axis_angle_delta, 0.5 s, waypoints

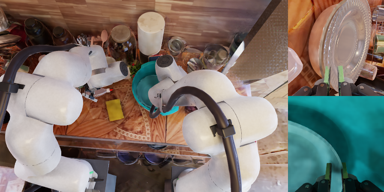R 438 -151 65, -2 -18 -98, -18 -97 18, 20. L 449 346 87, 0 77 -64, 2 64 77, 16. Camera -15 -36 1150, 37 2 -93, 8 -100 1

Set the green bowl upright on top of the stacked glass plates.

right position: -0.3 -0.9 3.0; rotation: -0.50 0.79 -0.35 0.8; gripper: 0.0
left position: -0.3 -1.2 1.2; rotation: 0.19 0.59 0.79 0.1
